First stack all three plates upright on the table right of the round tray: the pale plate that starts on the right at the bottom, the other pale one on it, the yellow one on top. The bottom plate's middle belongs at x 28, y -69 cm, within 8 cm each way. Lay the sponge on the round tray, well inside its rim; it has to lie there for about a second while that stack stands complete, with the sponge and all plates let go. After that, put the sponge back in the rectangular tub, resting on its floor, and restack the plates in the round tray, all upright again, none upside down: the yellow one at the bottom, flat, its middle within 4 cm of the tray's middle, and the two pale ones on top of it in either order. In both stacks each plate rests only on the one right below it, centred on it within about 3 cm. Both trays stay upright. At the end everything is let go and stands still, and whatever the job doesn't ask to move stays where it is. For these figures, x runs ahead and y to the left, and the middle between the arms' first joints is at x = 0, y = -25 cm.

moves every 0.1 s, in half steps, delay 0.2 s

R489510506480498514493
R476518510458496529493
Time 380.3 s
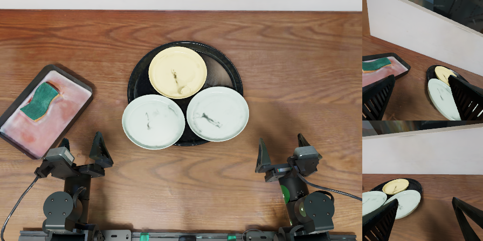C571 R562675300487508599599502512092 L443674301496508600594467506092

R466514514445500547488
R462492516447510560491
R463490517447522565488
R466492520445532567492
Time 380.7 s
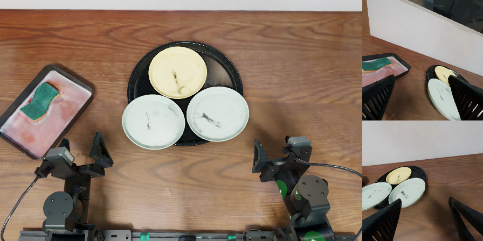C571 R557684301482538591597522511077 L443674301496508600594467506092

R469490523447544568489
R469490526447552565492
R468492527448560561488
R466494529449566557492
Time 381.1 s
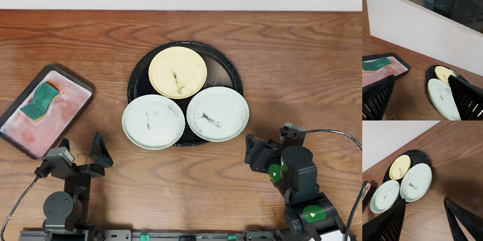C571 R551688301480561576588545486064 L443674301496508600594467506092

R463496529452574551487
R461500531454578544490
R456514536456574530487
R455526537459568521491
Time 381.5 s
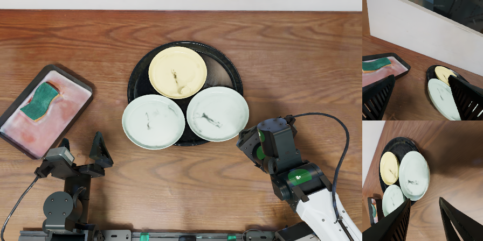C571 R545692303484582555566551444047 L443674301496508600594467506092

R468528530473548510500
R482522524484530502500
R493504518496516499500
R496492518503508500500
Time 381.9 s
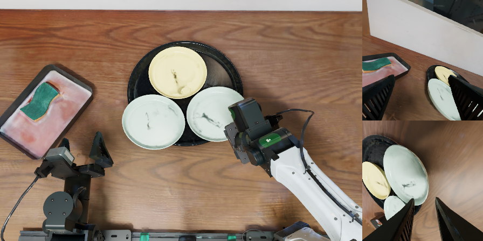C571 R538699306491593536543536417036 L443674301496508600594467506092

R497484517506506500500
R496482516506504500500
R496482516507502499500
R497484514507502499500
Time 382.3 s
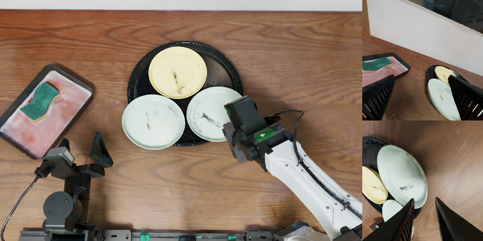C571 R538701306492594534539534414036 L443674301496508600594467506092

R499488513
R500494508
R500496506
hold
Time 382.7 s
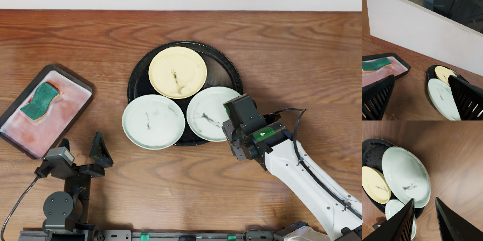C571 R538699308493593536538536415036 L443674301496508600594467506092

hold
hold
R497508500
R496516501504500501500
R499530499499500499500
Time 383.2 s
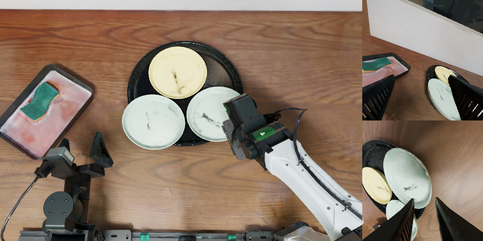C571 R537699308493593537538536415036 L443674301496508600594467506092

R507548487489500494500
R511560480482500490500
R510558479482500490500
R508548483484500493500
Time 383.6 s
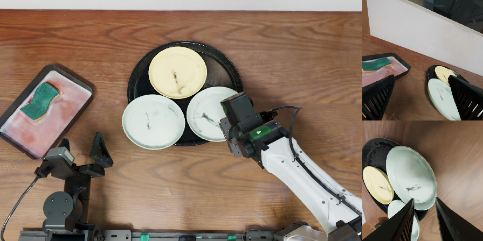C571 R536701310493593537538537415036 L443674301496508600594467506092

R508536486489500494500
R507524487493500496500
R506516489
R506512491
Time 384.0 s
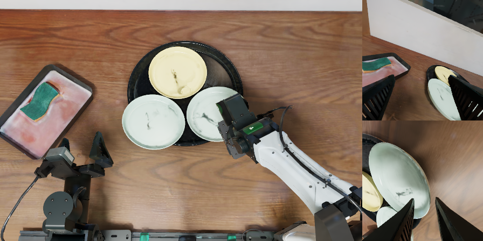C571 R537708309497595531540529413036 L443674301496508600594467506092

R506512491
R506512491
R504510490
R506510489
R506508491
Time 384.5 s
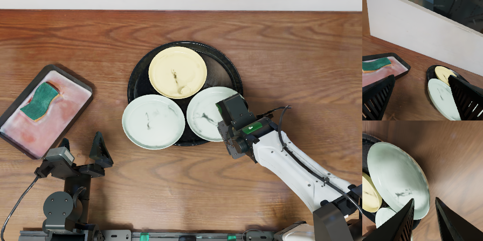C571 R537708309497595531540529413036 L443674301496508600594467506092

R503506494
hold
hold
hold
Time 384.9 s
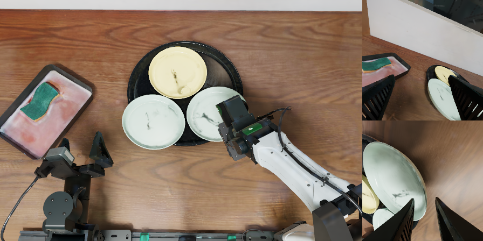C571 R537709308498596530540528413036 L443674301496508600594467506092

hold
R500500500500500500491
R500502500500500500491
R500502500499500501469
R500500500499500501472
R500500500500500500493
hold
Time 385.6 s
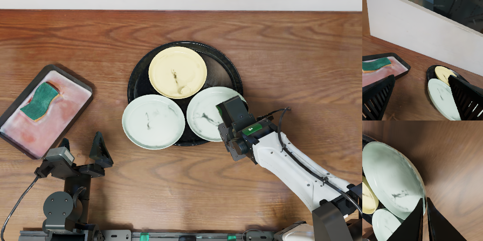C571 R537709308498596529540528413005 L443674301496508600594467506092

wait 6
R500478500507500504497
R501458501514500508497
R521430498526506514497
R538406498535512518497
R585424494534528517497
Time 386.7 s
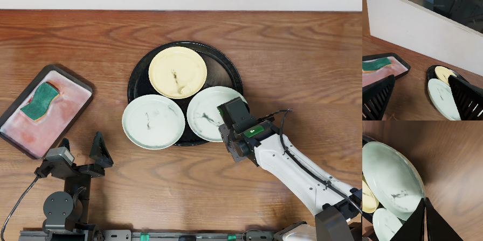C571 R538707307497595532540530413003 L443674301496508600594467506092

R620454486526542514497
R646486478513554510497
R650496474507558507497
R651498472509562508497
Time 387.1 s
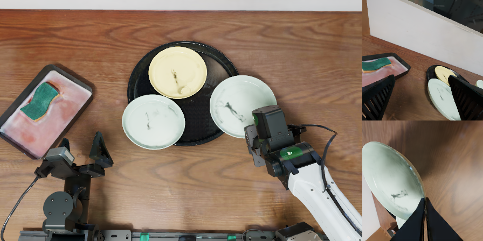C571 R554698305498588547520547414003 L443674301496508600594467506092

R654500469511564508497
R653500471520564506497
R651498475525564503497
R636510474514554503497
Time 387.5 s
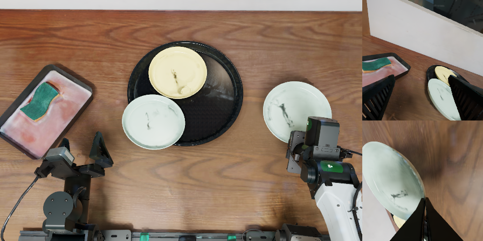C571 R582699300515586548483550415003 L443674301496508600594467506092

R620522475499546507497
R579554485494528509497
R549566498499516504497
R521558504497504506497
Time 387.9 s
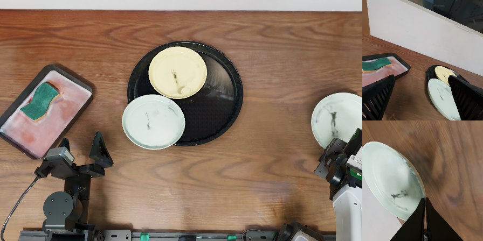C571 R606703295531585544454553429003 L443674301496508600594467506092

R500560492485500513497
R499540499489498511497
R503524506493498507497
R507504513
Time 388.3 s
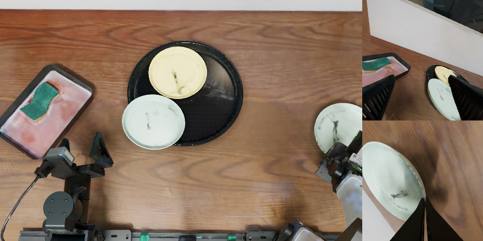C571 R609715294529589536448546428003 L443674301496508600594467506092

R509492514
R509490514503498500533
R509490511503498500533
R509488514504498499520
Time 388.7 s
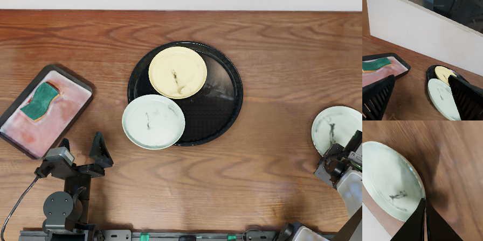C571 R609718294527590534447543427009 L443674301496508600594467506092

R509486514
R507488513
R507490510
R504494507
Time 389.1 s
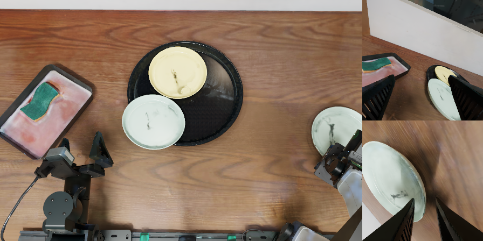C571 R609717294527590534447543427035 L443674301496508600594467506092

hold
hold
hold
R500482500507500496500
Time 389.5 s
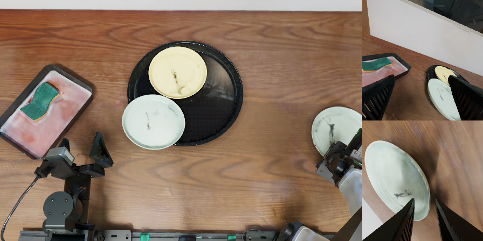C571 R610716295527590536448545427035 L443674301496508600594467506092

R500462500514500491500
R493422501531498480500
R482396499542494471500
R442412496545482474500
R408438499539470480500
R366480502521452496500
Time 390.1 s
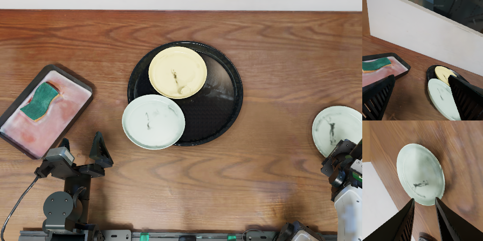C571 R610701297537576553456565438036 L443674301496508600594467506092

R344504504507442507500
R336520504485438516500
R335524503469436520500
R337508508470438519500
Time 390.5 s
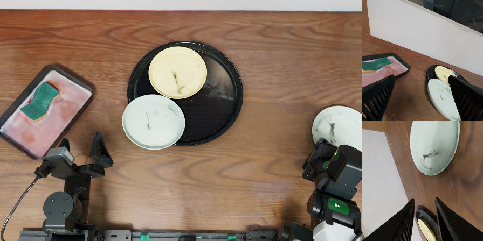C571 R589694299523566571477575438036 L443674301496508600594467506092

R339490518480438517500
R336494515489440517500
R337496511494444517500
R337498508494448517500
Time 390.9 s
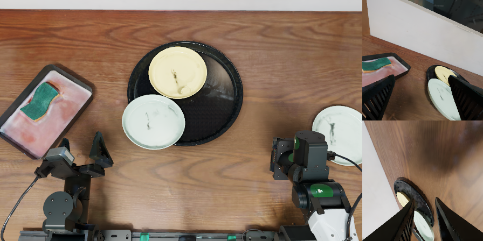C571 R558696300487579560504560420036 L443674301496508600594467506092

R337496508492450514500
R336496507486456511500
R336496507483460509500
R339494507484464507500
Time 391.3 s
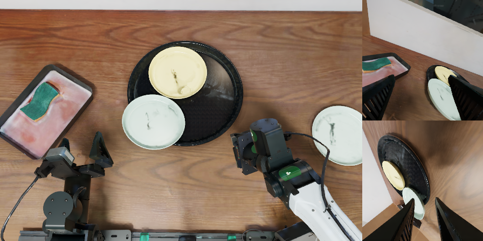C571 R534697302467580550523558422036 L443674301496508600594467506092

R342496507484468507500
R366506502486474503500
R388518499486480500500
R432530492486488497500
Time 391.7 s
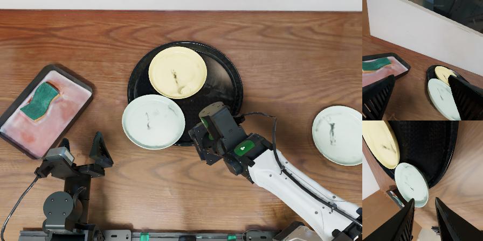C571 R504696305455583533540552425036 L443674301496508600594467506092

R462534490487494496500
R486524489491498497500
R490512490
R491502489
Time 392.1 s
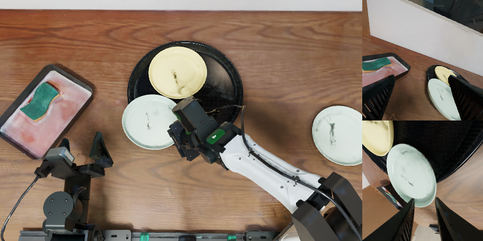C571 R496701306455585527545547425036 L443674301496508600594467506092

R491502489
R491502489
R493502490
R496502493
R497502494
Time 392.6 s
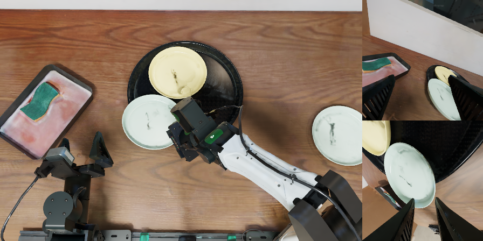C571 R496701305456586526546547424036 L443674301496508600594467506092

R499502496
hold
hold
hold
